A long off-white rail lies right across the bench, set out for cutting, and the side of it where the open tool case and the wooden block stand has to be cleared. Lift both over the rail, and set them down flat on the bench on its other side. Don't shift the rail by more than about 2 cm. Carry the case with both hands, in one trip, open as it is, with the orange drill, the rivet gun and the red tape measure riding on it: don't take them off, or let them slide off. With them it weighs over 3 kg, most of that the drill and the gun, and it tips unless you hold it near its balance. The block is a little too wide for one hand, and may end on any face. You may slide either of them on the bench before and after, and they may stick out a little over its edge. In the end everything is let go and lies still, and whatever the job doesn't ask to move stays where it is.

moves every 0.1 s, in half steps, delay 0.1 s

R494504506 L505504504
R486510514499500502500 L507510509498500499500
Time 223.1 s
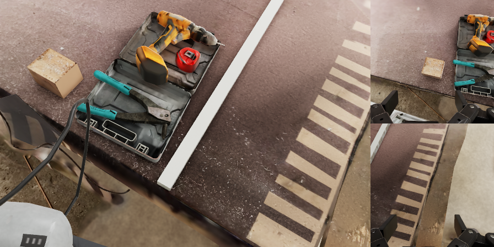C561 R640615301516588545596497471088e546560185 L418619366514589544596500470089e434560219

R468522531497502503500 L519522519496502501500
R449532548495502507500 L529532531494502500500
R454528547496502505500 L529528531494502500500
R451532555496504505492 L535532540492502497492
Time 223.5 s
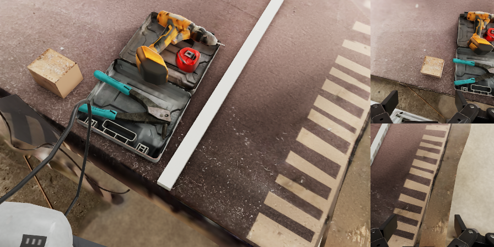C561 R636618304514589543596498472088e546559186 L420622368514590542595500469089e433558222

R450534557496504505492 L538532543492502497492
R443540565495504507495 L542534549492502497494
R456532552498504506500 L533522544494500498500
R455532554498504506500 L533524545494500498500
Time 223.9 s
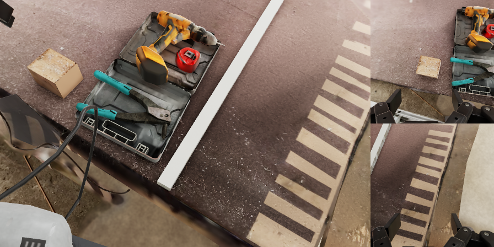C561 R628624311512591540596500472080e548557189 L424629372515592538595498467081e432554229

R452534557497504508500 L535524546492500497500
R444538563497504508500 L540528550492502497500
R454532554498504506500 L533522544492500497500
R451534555496504505492 L535524546492500497492
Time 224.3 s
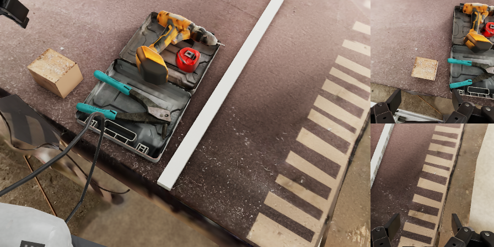C561 R620629318509592538596502471081e551554193 L428634376516593534594497466081e432551236

R450536559495506507492 L536526549492500497492
R441538564495506507494 L539530552492500497494
R453532556498504506500 L533524545494500498500
R452532557497504508500 L532526547494500498496
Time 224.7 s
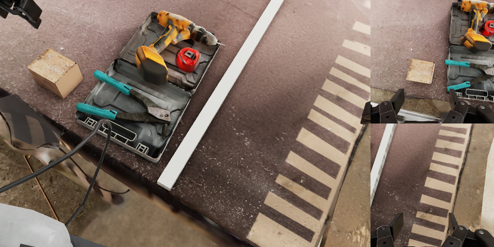C561 R612635325507594535595504470073e553551198 L433639381516594529593495465073e432548245

R452534559497504508500 L534528548492500497500
R444536567495506509500 L539532552492500497500
R456528559495504507500 L533524545494500498500
R453528562495504507491 L532528547494500500500
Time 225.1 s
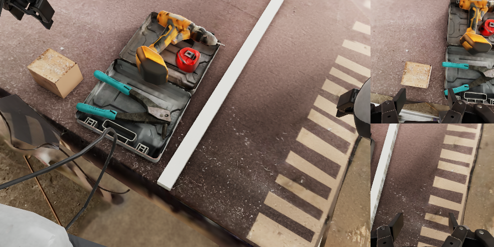C561 R604641332504595532595506469073e556548205 L437644385517595525593493464069e433546254

R451530566495504507491 L533530550492502499500
R443534571495506507494 L538532554492502497500
R455528562497504508500 L532526547494502498500
R451532566497504508500 L532528547494502498492
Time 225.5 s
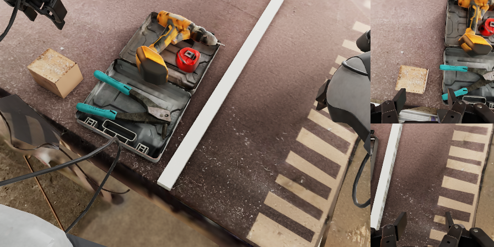C561 R597646339502596529594508468063e558546213 L441649390517596521593491464069e435544263

R451534567495504507500 L531530549494502498492
R442536573495506509500 L535534551492504497494
R452530564495506507500 L529528544494504498500
R450532565495504507492 L530530547494506500496
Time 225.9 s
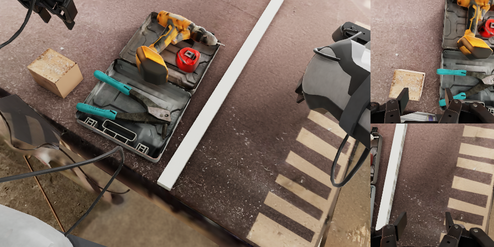C561 R589652346499596526594510467063e561544222 L446654395518597517593489464061e438544273

R448534569497504508492 L532530547494506500500
R440536574497506509495 L537534551492506497500
R450530563497506508500 L532528543492504497500
R450532565495504507496 L532530543492506499500
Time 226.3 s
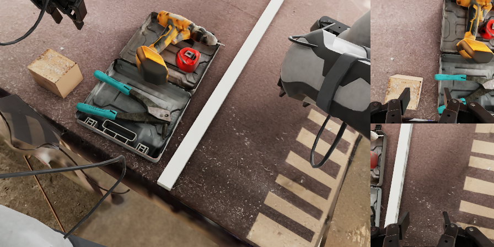C561 R581657353496597524593512466056e562544232 L450659400518597514592488463057e441545282

R446534568495504509500 L534532542490506499500
R440538574495506509500 L540534544491506497500
R450532565497506508500 L535526538491506497500
R447534566497504509500 L537528539491506497491
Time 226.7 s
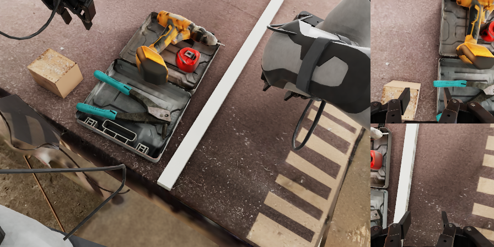C561 R574662361493598520593514465051e564544242 L453664405518598510592487462057e445547291

R444536567497504509500 L539530539490506499492
R438538574495506509500 L542534542488508498493
R448530564497506508500 L538526537491506497500
R444534567495506507492 L537530539491506497500
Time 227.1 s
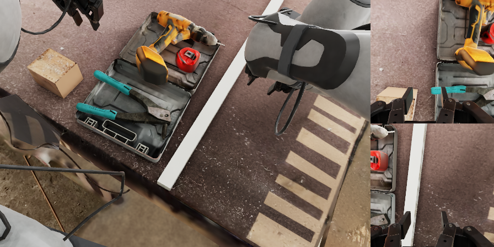C561 R566668368490598518592516463051e564547252 L458669410518598505591485461048e449550299

R444536569495504509492 L539532541491506497500
R438540574495504509494 L542534542489508496500
R448532562495504509500 L536526536491506497500
R446534564495506509500 L537530539491506497492
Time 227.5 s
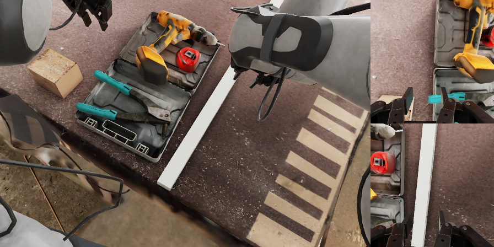C561 R558674376487598515591518462043e565550262 L462675414519598501590483461048e452554307

R443536565495506509500 L539532541491506497492
R438536567494506511500 L540532542489506496494
R446530557495504509500 L534528537491506497500
R450526552493504508493 L530524534491504497500
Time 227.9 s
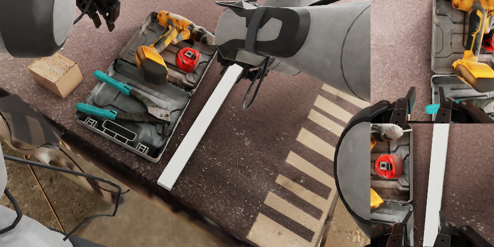C561 R551679383485598514590520461043e565554271 L466680419519598497590482460040e455559314

R459522545494504506493 L525520530493504495500
R463516540494504506500 L525514526493502495500
R467512533494504506500 L522510523493502495500
R471510528494504506500 L521508520495502496500
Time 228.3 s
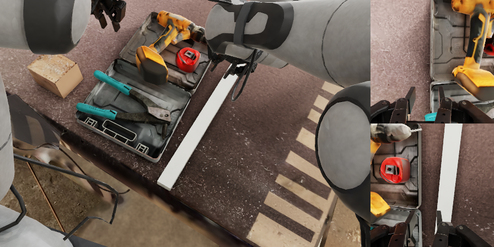C561 R546683389482598512589521460036e564559278 L469684422518598494589481459040e457564319

R475506523494504504500 L517504517495502496500
R481502517496502505500 L515502512496500494500
R482502515496502505500 L516500510496500494500
R482502515494502504500 L516500510496500494500
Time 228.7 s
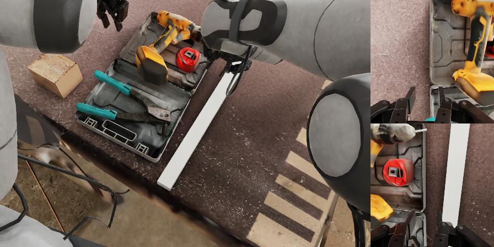C561 R543685391481598511589522460036e564561281 L470685424518598493589480458040e458566322

R480502514494502504500 L516502508495502496500
R479502516494502504500 L518502509495502496500
R481500512 L514500507
R485498507 L513498505
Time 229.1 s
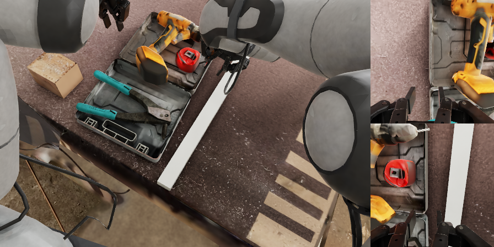C561 R542686393481598510589522460036e564563283 L471686425519598491588480458040e458567323

R488496504 L509496503
R490494503 L510494501
R490492503 L510494501
R490492503 L508496501
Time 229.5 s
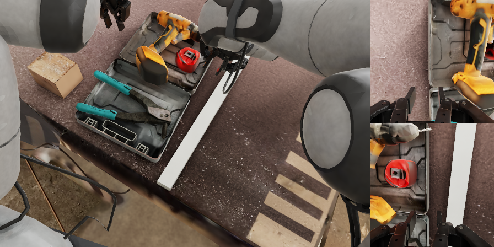C561 R541687393480598510589522460036e564563284 L472686426519598491588479458040e459568324

R492494504 L506498502
R495498502
hold
hold
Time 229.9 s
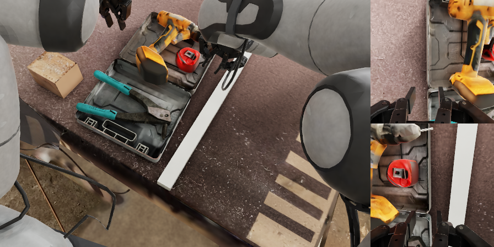C561 R540686394479597509588522458036e564563284 L473686426520597490588477458040e458568324

hold
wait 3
R497508501 L501508498
R496518501 L503518497
R489546502503500499500 L507546492
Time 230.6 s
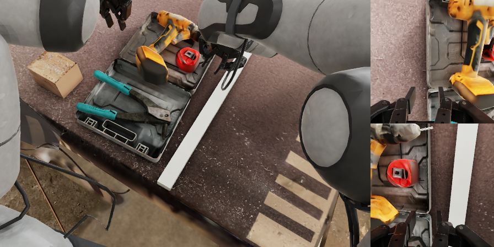C561 R540686394479597509588522458036e564564285 L473686426520597490588477458040e458569324

R483570507 L510572489502498501500
R479590512 L513590488
R480594514 L513596488
R488574517 L508574490
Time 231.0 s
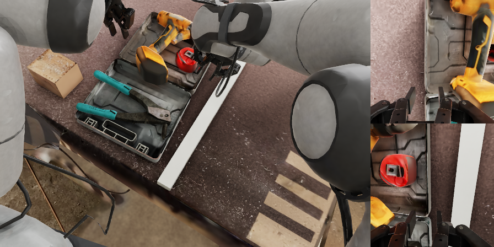C561 R537695393479598508588522458036e563567288 L475695424521597489588476460040e460571327

R491560520 L506560494
R495546521507502498500 L503546497
R497540520507502498500 L503540499506502500500
R498532516505502498500 L501532498506502500500
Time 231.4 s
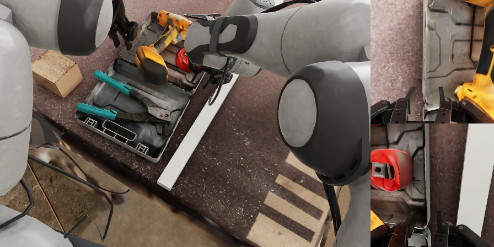C561 R535704394479597507588522458036e562572293 L477704423520597488589477460040e461575330

R499528515 L501530498
R501524515 L499526497
R501522515505500498500 L499524497
R504520514505500498500 L499520497
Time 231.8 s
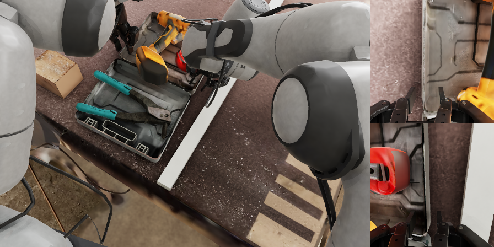C561 R534709394479597507588522458036e562575295 L478709423521597489589476460040e462577331

R504520514507500498500 L499520497
R504520514507500498500 L499520497
R502520511507500498500 L499520497
R500516511505498498500 L496516499
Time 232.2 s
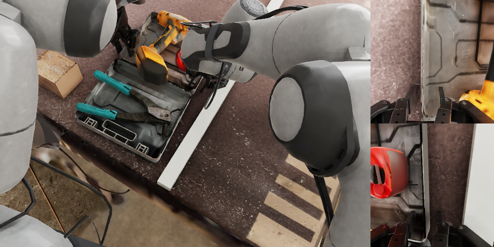C561 R534712395479597508588523457036e562577296 L478711423521597489589476460040e462578332

R500510511505498498500 L496510499
R502504511505498498500 L496506501
R505502510505500498500 L496504501
R506502508505500498463 L496502501504502499460
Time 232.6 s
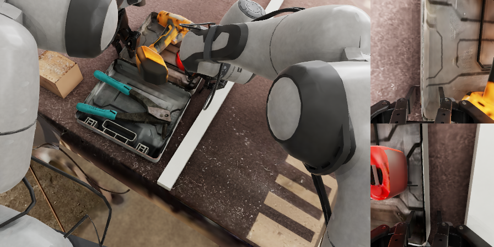C561 R533713395478597508588523457036e562578297 L478713422521597488589476460040e462579332

R506502506505500498463 L496502501504502499460
R506504502503498497467 L496504499504502499463
R506502500503498497478 L497502497504500501474
R503502497501498498488 L499500496502500501484
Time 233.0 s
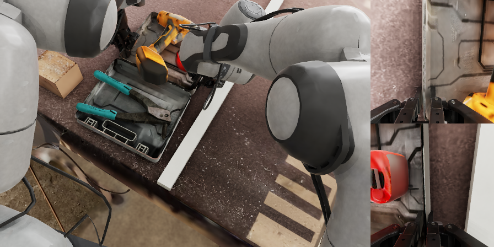C561 R534713396479597509588523457011e562578297 L478713423521597490588477459014e462579332

R503500499501498498490 L502496494500500500490
R503500499501498498490 L502496494500500500490
R503500499501498498490 L502496494500500500490
L502496494
L502496494
L502496494
L502496494
L500496494
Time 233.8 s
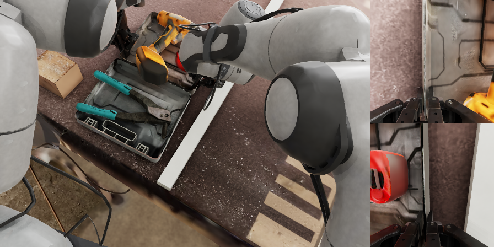C561 R534713396479597509588523458010e561578297 L478713423521597491588477458011e462579332

L500496494
L500496494
L502496494
L502496494
L500496494
L500496494
L500496494
R501494498 L503490492
R500486500 L503482492
R496468501 L508464490
R493452502 L510448489
R490432503 L512428489
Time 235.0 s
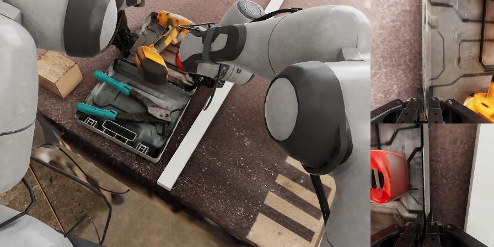C561 R534713396480597509588522458010e561578297 L478713423520597491588478458011e462578332

R490412505 L514408490
R487386506 L515382495
R487360508 L515360499
R487344512 L516348502
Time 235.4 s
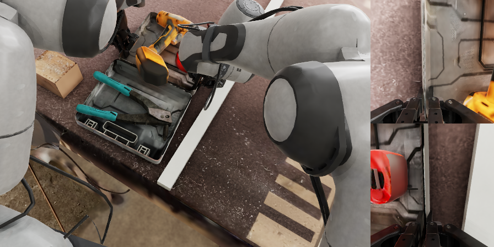C561 R534712395481598507589521459009e561577296 L477711421519598491589479459011e462576330

R489358513506504502491 L518366502
R488360511506504502491 L518370502
R489376507506504502491 L517388500
R488388504504506501491 L518400498
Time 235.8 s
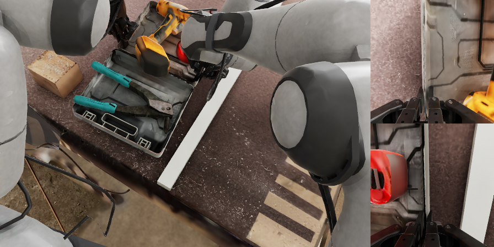C561 R534702396480598508589521460009e561572293 L477700422519598491589479459011e461571326

R488402504504506501491 L520414498
R488412504506506502491 L520422498
R489418507506506502491 L519428500
R488420509506506502491 L519430500
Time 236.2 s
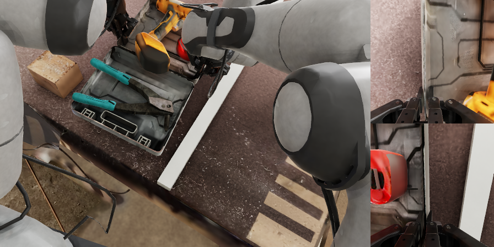C561 R534699396481598507589521460009e561571291 L477697421519598491589479459011e460569325

R488418509506506502491 L518430502
R488418511506506502491 L520428505
R488420511506504502491 L518434502
R488428509506504502491 L519444500
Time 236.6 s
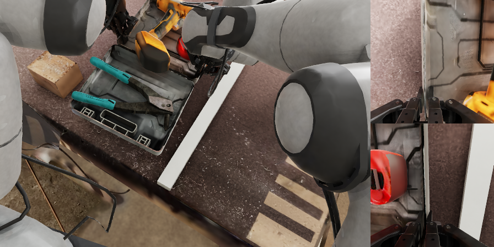C561 R534697396481598507589521459009e561570291 L477695421519598491589479459011e460569324

R488436509506504502491 L519452500
R488440509506504502491 L519456500
R488442509506502502491 L519458500
R488446511506502502491 L519460500
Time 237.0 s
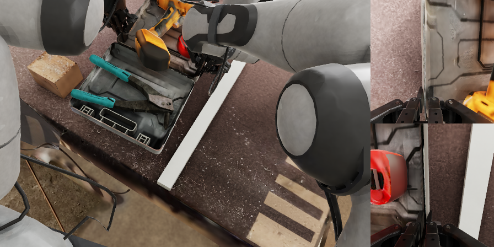C561 R534695396481598507589521459009e561569290 L477693421519598491588479459011e460568323

R488448511506502502491 L517462500
R488448511506502502491 L517462500
R488448511506502502491 L517462500
R495448509506502502491 L523462500
R501452509505502504491 L530466498
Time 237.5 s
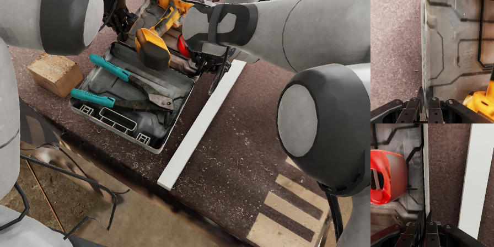C561 R534694396481598508589520459009e561568289 L477692421520598491588479458011e460567323

R520460503505502504491 L551472495
R538466501505502504491 L567478490
R561468496505502504491 L590482485
R577470493505502504491 L605484484
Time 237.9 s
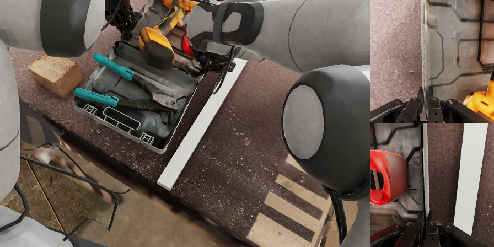C561 R538693394482598508588520457009e562567288 L481691421520598491588479458011e461567322

R563468497505500504491 L594484486
R565470495506500506491 L595484489
R565470495506498506491 L596484491501502498490
R570470495508498507491 L603484492
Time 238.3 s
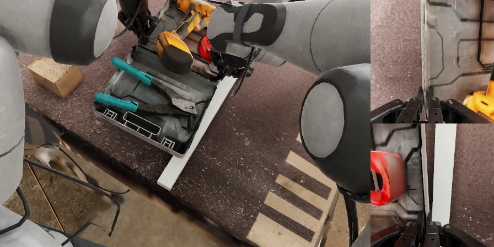C561 R550693392483598507588519456009e566565286 L494691417520598490588478459011e465567321

R551470501508498507491 L584484498
R555470500508500507491 L587486499
R559470500508500507491 L594486499
R568470499509500505492 L604488500
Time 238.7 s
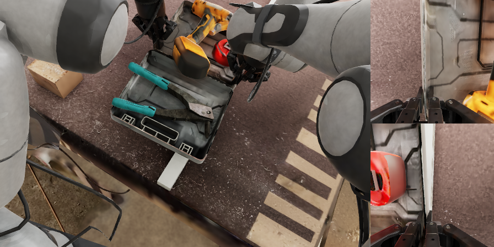C561 R561693389482598507588519456008e569564284 L505691414519598490588478459011e468567319

R556470503507500505491 L592488505
R561472500507500505492 L598490505501504498490
R566472500506500506491 L601490504
R573472498508500507491 L609490502
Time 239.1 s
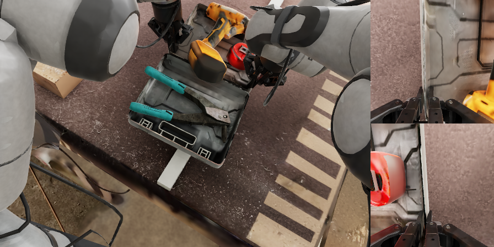C561 R573693386483598507587519455008e572563283 L516691412519598490588478458012e471568319

R557472501506500506491 L594490505
R561470500506500506492 L598492505
R564470499506500506492 L602492504
R571470497506500506491 L609492504501504498490
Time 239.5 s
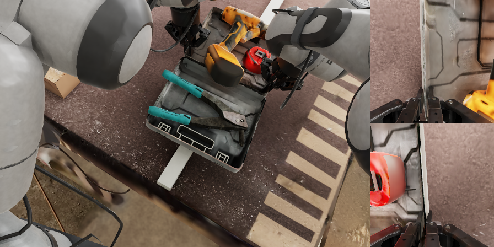C561 R584694384483598508587519454008e576563282 L528691410519598490588479458012e475570318

R557470501506500506492 L593490507
R562470499506500506492 L600492505
R564470499506498506492 L602492504
R573470498506498506491 L611492503
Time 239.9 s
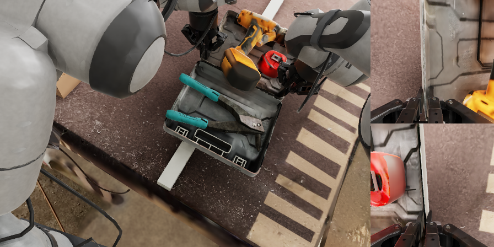C561 R596694381483598508586519453008e579563281 L539691408519598490588479457012e479572318

R558468503506498506492 L595492508
R563470503506498506492 L599492507499502497490
R566470504506498506491 L603492509
R573472502506496508491 L610494507
